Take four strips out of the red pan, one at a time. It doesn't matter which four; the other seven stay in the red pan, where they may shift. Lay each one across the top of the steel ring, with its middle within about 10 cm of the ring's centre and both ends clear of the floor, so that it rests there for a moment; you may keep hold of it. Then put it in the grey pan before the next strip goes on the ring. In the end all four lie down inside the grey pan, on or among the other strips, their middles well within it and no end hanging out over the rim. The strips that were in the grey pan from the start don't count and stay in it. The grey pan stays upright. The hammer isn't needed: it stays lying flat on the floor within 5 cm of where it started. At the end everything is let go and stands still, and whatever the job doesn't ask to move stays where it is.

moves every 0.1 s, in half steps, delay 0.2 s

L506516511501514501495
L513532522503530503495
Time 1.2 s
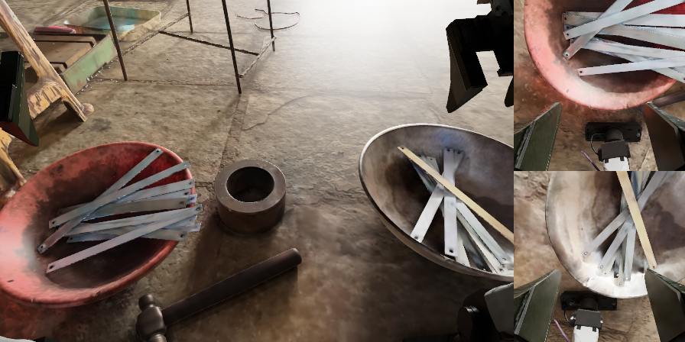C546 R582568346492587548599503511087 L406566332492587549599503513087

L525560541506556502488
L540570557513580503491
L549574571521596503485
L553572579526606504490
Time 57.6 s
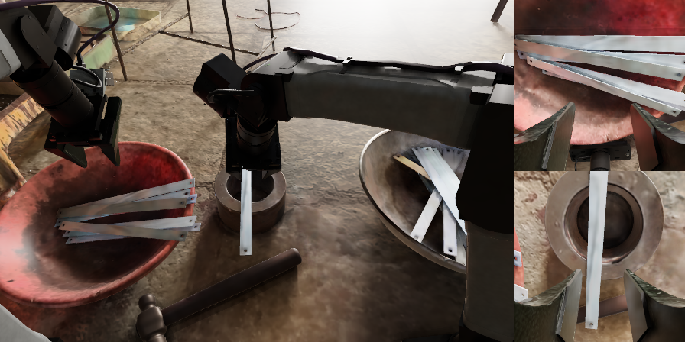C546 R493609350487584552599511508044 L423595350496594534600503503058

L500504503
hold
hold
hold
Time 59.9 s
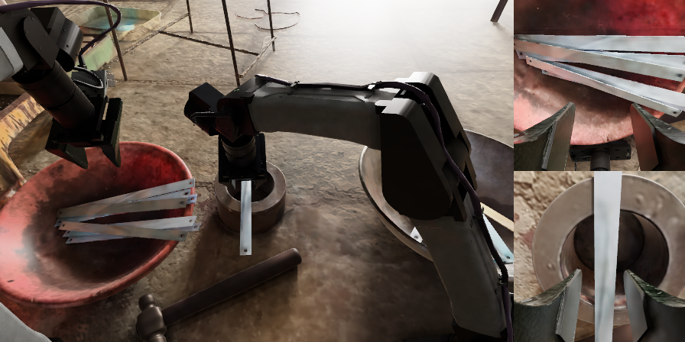C546 R488625357496588547600503503044 L423595350496594533600503503058

R498502496
R498502496
R498502496
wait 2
R500504497499498499460
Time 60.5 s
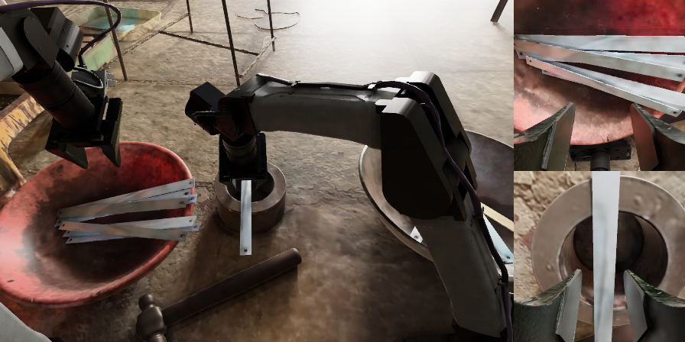C546 R488625358496588547600504502044 L423595350496594533600503503058

R501504499499498499460
R501504499500498500474
R500504500501500499479
R500504500501500499479
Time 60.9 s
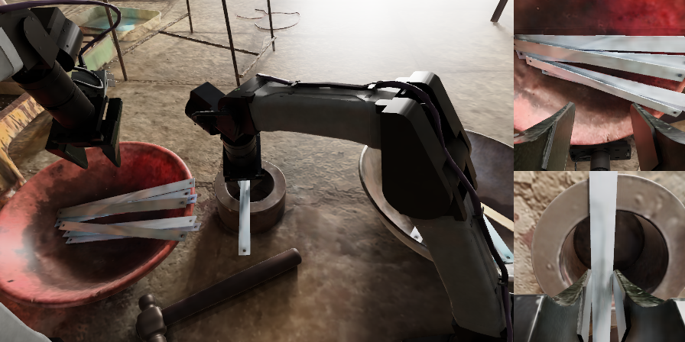C546 R488625357495588546600504503021 L423595350496594533600503503058

R500504500501500499479
R500480500
R500454500
R509414502
R513376503501500499490
R561390501
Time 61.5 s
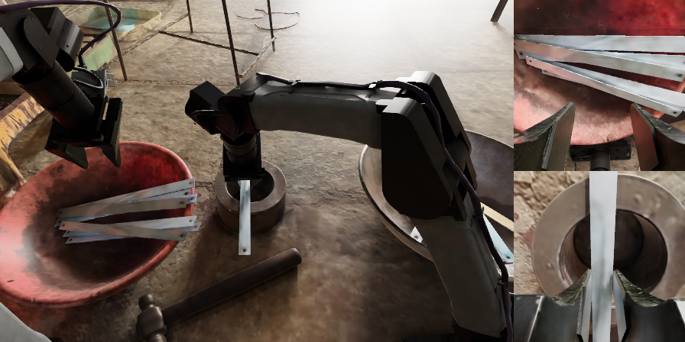C546 R489623357496589546600504503021 L423595350496594533600503503058

R614426492497500495490
R666466485492500491490
R675458490
R659444499507496507490
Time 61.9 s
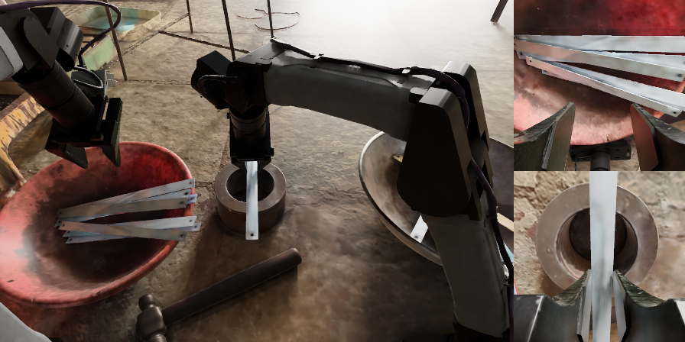C546 R497613357498589545600502501021 L423595351496594534600503503058

R641442507516492512490
R634450509516490512490
R637460509515490510490
R638464510513490509490
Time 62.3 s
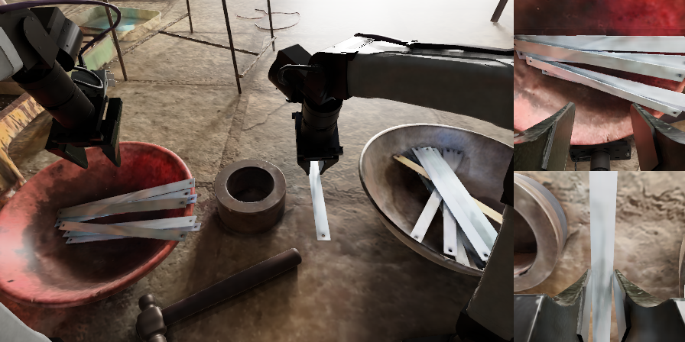C546 R528611354502591541600499496021 L423595351496594534600503503058

R638464510515488508490
R637464509513486506490
R638466508514484505490
R638470508514482505490
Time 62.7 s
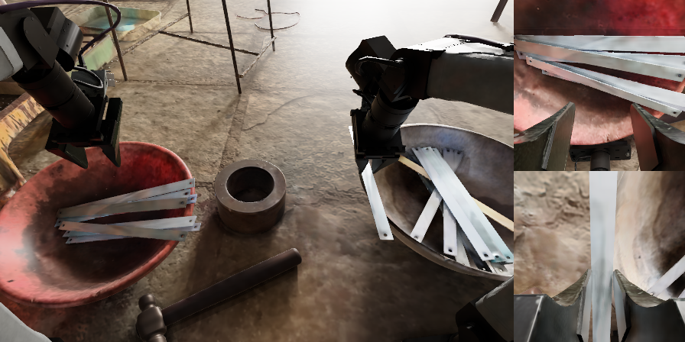C546 R554610353502591540600501493021 L423595351496594534600503503058

R639474506514482502490
R622492507514480502490
R607512509516478501490
R566538513516478501490
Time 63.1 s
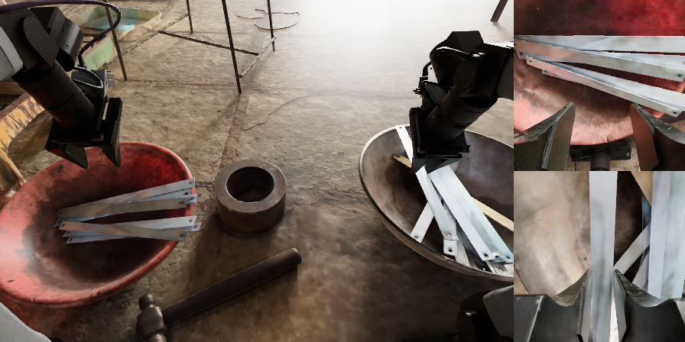C546 R583611352502592540599503490021 L423595351496594534600503503058

R535554521517478499490
R512546529518482500490
R503536535520484499490
R504522541520488499490
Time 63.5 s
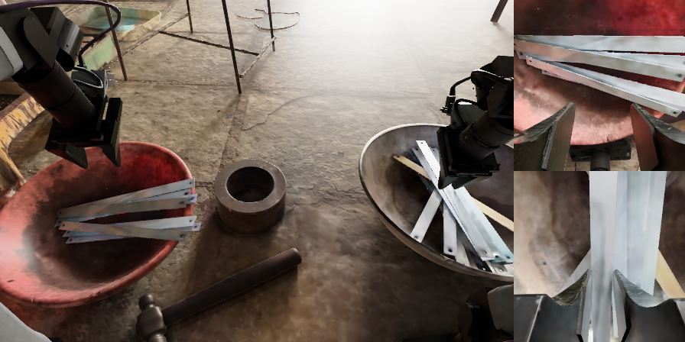C546 R592621349499592539600504494021 L423595351496594534600503503058

R506520538517492499490
R505506534517494499490
R503496530514496499490
R503488527514496499490
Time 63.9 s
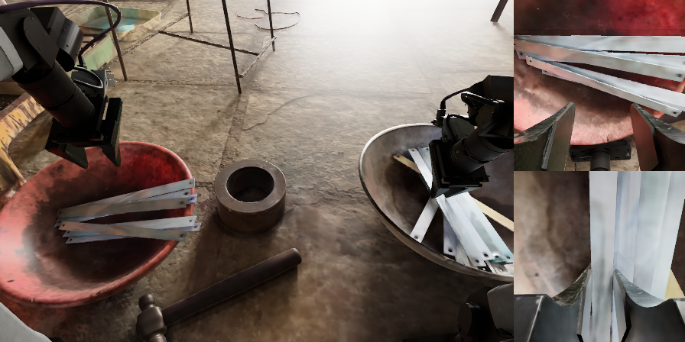C546 R592628350497591541600504498021 L423595351496594534600503503058

R504488525511496499490
R504488522511496499490
R504488522511496499490
R504490520510496498490
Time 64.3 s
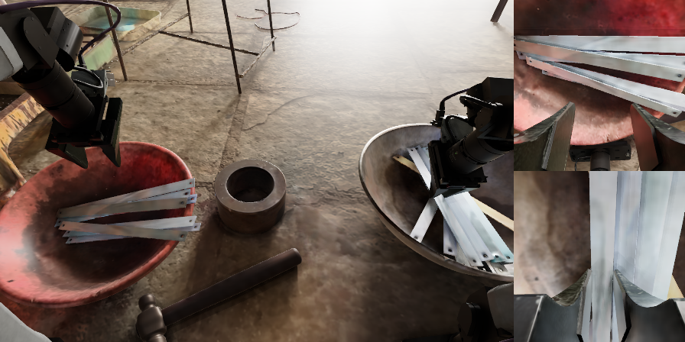C546 R592628351497591542600504498021 L423595351496594534600503503058

R502492513506498500490
R500494506
R500494503
R499496501
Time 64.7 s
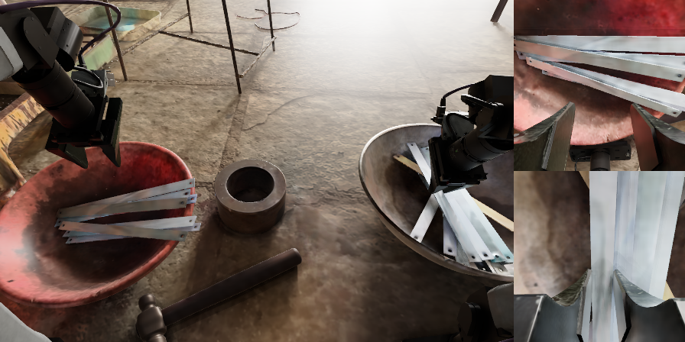C546 R593628353497589546600504500021 L423595351496594534600503503058

R500496503
R501496501
R500496503
R500496503
R501496501
R501496501
R500496503
R500496503
R501498501500500500517
R500500500500500500517
R500504497500500500514
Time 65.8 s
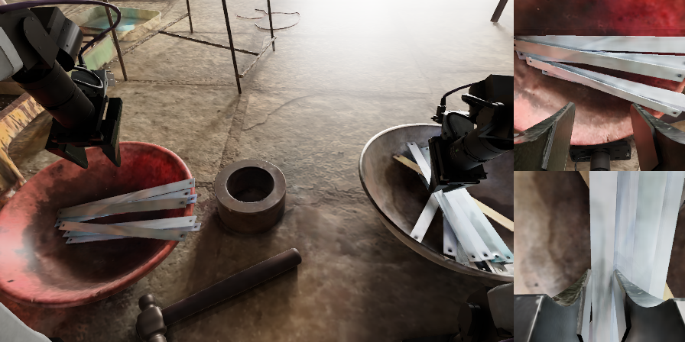C546 R593627354497589546600504500022 L423595351496594534600503503058

R498506496
R498484487
R499464477
R499420462500500500508
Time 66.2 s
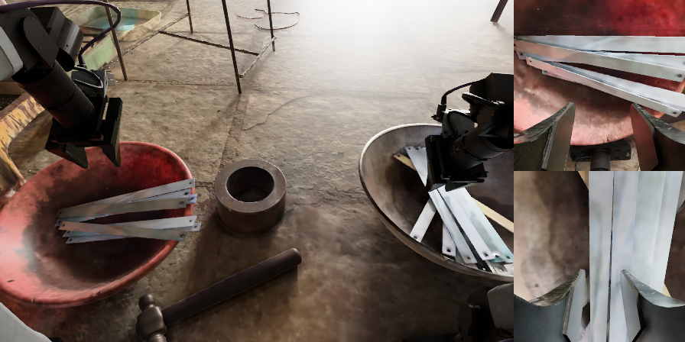C546 R593627354497588547600504500037 L423595351496594534600503503058

R497384446500500500508
R495360434497498500513
R490360421493498502508
R488386414486498504510
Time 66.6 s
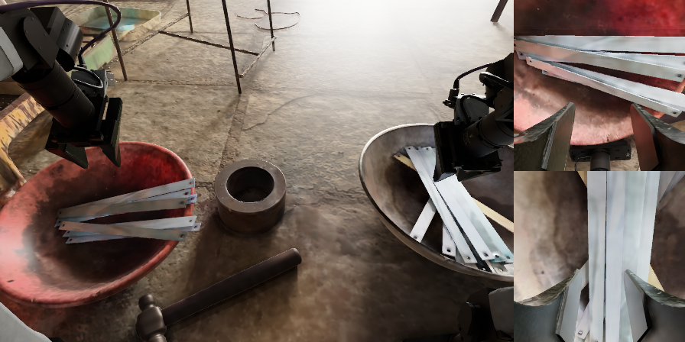C546 R594614353498586550600503499045 L423595351496594534600503503058

R485408412482498505506
R485438420481498507506
R485456430482498505500
R487482443485498505500
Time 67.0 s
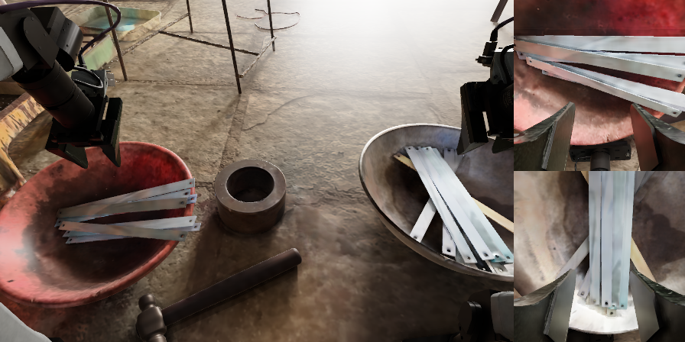C546 R594592347499585553600502499057 L423595351496594534600503503059

R486496455486498504500
R490502467490500502500
R491500474493500502500
R492500479
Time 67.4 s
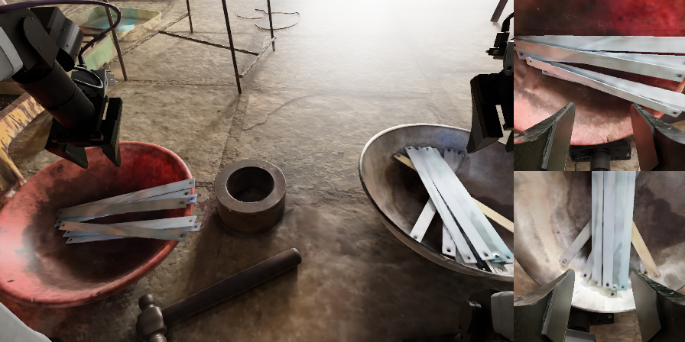C546 R594588342497587548600503500058 L423595351496594534600503503059

R493498481
R493498483
R495498488
R498500493
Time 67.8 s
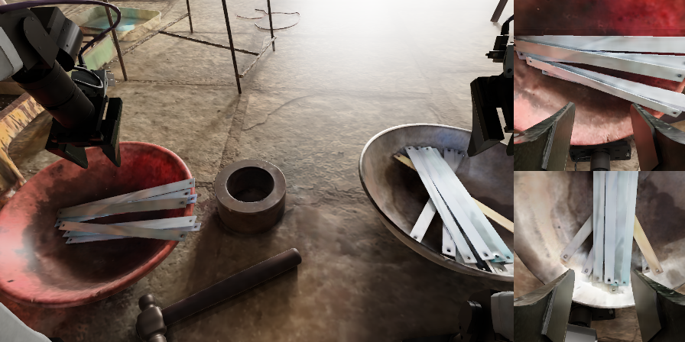C546 R593588340497588547600504500058 L423595351496594534600503503059

hold
R500504500
R501504501
R501504501
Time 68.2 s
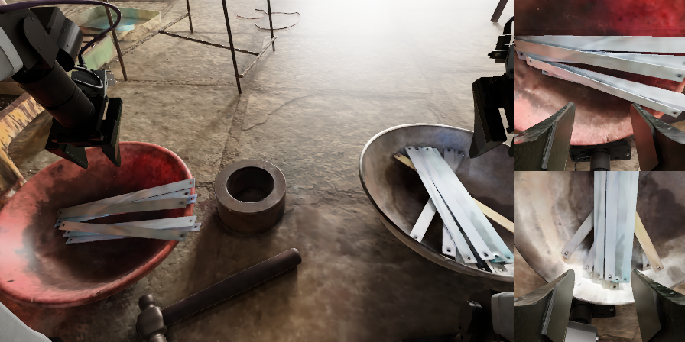C546 R593587339497588547600504500058 L423595351496594534600503503059

R501504501
hold
R499504501
R501504501
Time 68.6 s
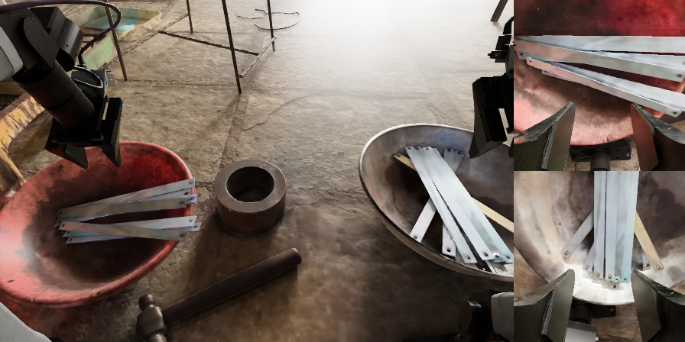C546 R593587339497588547600504500058 L423595351496594534600503503059

hold
hold
hold
hold
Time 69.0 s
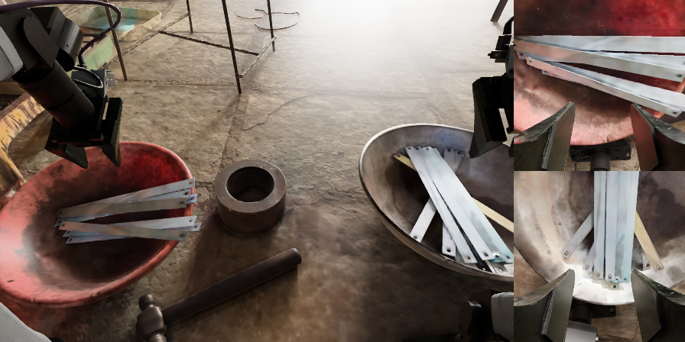C546 R593587339497588547600504500058 L423595351496594534600503503059

hold
hold
hold
hold
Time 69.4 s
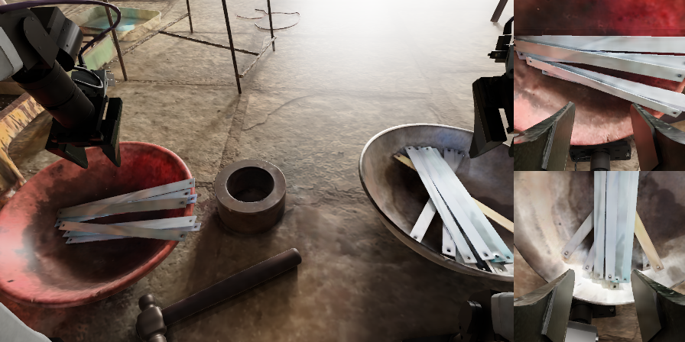C546 R593587339497588547600504500058 L423595351496594534600503503059

done
